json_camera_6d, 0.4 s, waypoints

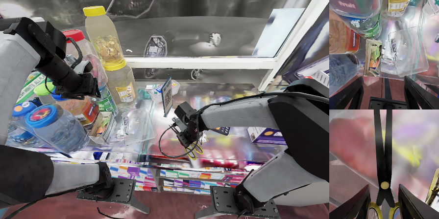R 103 155 599, -9 53 84, 83 -43 36, 43. L -280 -51 456, 1 35 94, 100 -9 3, 59. Camera 559, -4 -69 -72
{"right": {"position": [0.103, 0.155, 0.599], "rotation": [-0.556, -0.729, 0.399, 0.826, -0.434, 0.359], "gripper": 0.043}, "left": {"position": [-0.280, -0.051, 0.456], "rotation": [-0.097, -0.932, 0.348, 0.995, -0.093, 0.026], "gripper": 0.059}}

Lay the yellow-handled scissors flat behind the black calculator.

{"right": {"position": [0.103, 0.155, 0.599], "rotation": [-0.549, -0.734, 0.398, 0.831, -0.430, 0.354], "gripper": 0.026}, "left": {"position": [-0.279, -0.051, 0.456], "rotation": [-0.098, -0.931, 0.352, 0.995, -0.092, 0.034], "gripper": 0.060}}
